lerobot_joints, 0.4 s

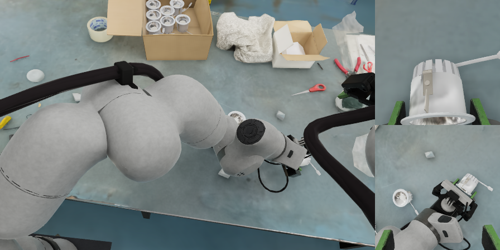R joints -3 -64 -6 -161 -4 126 35, 344 -362 392, 47 -2 -88, -56 -78 -28, 86. L joints -39 55 -20 -99 19 191 13, 387 -383 22, 17 -65 -75, -97 -25 0, 64. Camera 4 0 848, 49 -1 -87, 9 -99 7
{"right_j1.pos": -3.4, "right_j2.pos": -63.8, "right_j3.pos": -6.5, "right_j4.pos": -160.9, "right_j5.pos": -4.0, "right_j6.pos": 125.8, "right_j7.pos": 34.7, "right_grip.pos": 100, "left_j1.pos": -38.6, "left_j2.pos": 55.5, "left_j3.pos": -20.1, "left_j4.pos": -99.1, "left_j5.pos": 19.2, "left_j6.pos": 190.9, "left_j7.pos": 12.8, "left_grip.pos": 75}

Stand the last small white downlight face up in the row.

{"right_j1.pos": -3.4, "right_j2.pos": -63.8, "right_j3.pos": -6.5, "right_j4.pos": -160.9, "right_j5.pos": -4.0, "right_j6.pos": 125.8, "right_j7.pos": 34.7, "right_grip.pos": 100, "left_j1.pos": -35.0, "left_j2.pos": 46.1, "left_j3.pos": -24.1, "left_j4.pos": -104.2, "left_j5.pos": 18.9, "left_j6.pos": 186.0, "left_j7.pos": 11.9, "left_grip.pos": 28}
